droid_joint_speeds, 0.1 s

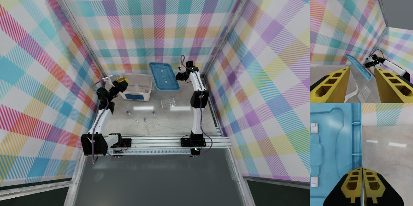R joints 2 136 135 -58 -27 -1, 567 -211 166, 43 47 -78, 27 -88 -39, 1. L joints 1 64 45 33 39 -38, 360 212 390, 78 -60 18, -61 -64 47, 50. Camera -173 -3 963, 51 1 -86, -1 -100 -2

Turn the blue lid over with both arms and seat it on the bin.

[0.30, -0.13, -0.02, 0.85, -0.05, -0.19, 1.00, 0.00, 0.00, 0.00, 0.00, 0.00, 0.00, 0.47]
